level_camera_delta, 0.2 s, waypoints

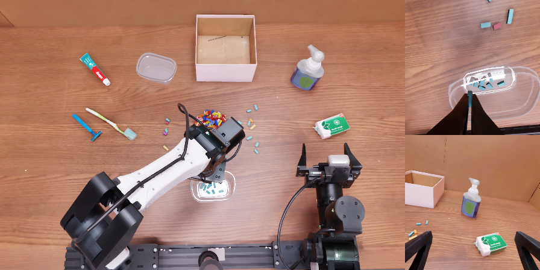R 296 731 224, 7 10 99, 98 -21 -5, 91. L 0 829 184, -2 100 -1, 98 1 -20, 4. Camera 909, 0 94 34, 100 0 0

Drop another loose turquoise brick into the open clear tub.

R500500500500500500500 L509509488501502499498
